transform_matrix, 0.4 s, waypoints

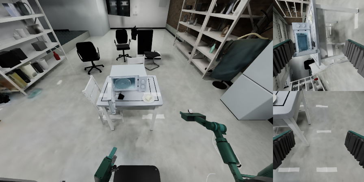R 565 -462 115, 76 0 -66, 0 -100 -1, 80. L 221 147 151, 90 -27 -34, -32 10 -94, 80. Base. Camera 60 -5 877, 73 1 -69, 1 -100 -1
right matrix: 0.655 -0.004 0.755 0.565 -0.010 -1.000 0.003 -0.462 0.755 -0.009 -0.655 0.115; gripper: 0.080
left matrix: -0.282 -0.323 0.903 0.221 -0.959 0.096 -0.265 0.147 -0.001 -0.941 -0.337 0.151; gripper: 0.080
base: 0.000 0.000 0.000

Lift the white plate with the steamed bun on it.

right matrix: 0.657 -0.005 0.754 0.565 -0.010 -1.000 0.003 -0.462 0.754 -0.010 -0.657 0.115
left matrix: -0.277 -0.324 0.905 0.221 -0.961 0.094 -0.260 0.147 -0.001 -0.941 -0.337 0.151
base: 0.015 -0.011 0.002
